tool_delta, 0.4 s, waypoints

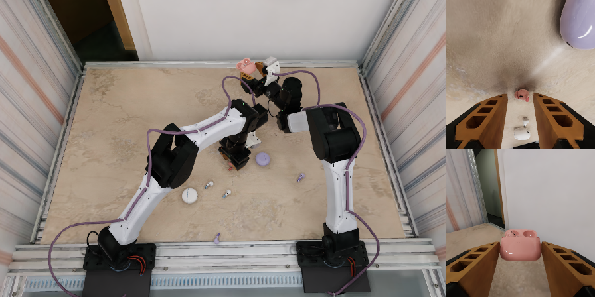R 96 782 751, -65 -8 76, 76 2 65, 60. L 33 929 478, -11 99 -9, 65 0 -76, 34. Camera 950, 0 87 50, 100 -1 0

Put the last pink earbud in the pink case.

R500500500500500500458 L505502506500502498501
